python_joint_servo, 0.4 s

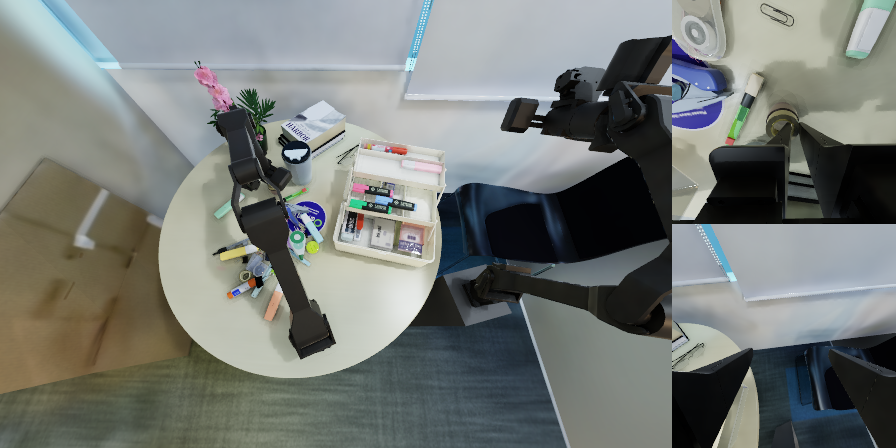R joints -22 70 74 -44 -1 1, 328 -360 285, 71 -27 -64, -38 -93 -2, 86. L joints 8 138 123 -71 4 -128, 481 289 50, 7 -6 -100, 69 72 1, 7. Camera 12 182 652, 41 -10 -91, -23 -97 1
right.servo_j([-0.381, 1.223, 1.297, -0.776, -0.010, 0.020])
right.gripper.move(0.086)
left.servo_j([0.144, 2.410, 2.150, -1.247, 0.076, -2.226])
left.gripper.move(0.007)

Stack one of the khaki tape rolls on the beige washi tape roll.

left.servo_j([0.144, 2.410, 2.139, -1.235, 0.076, -2.226])
left.gripper.move(0.022)
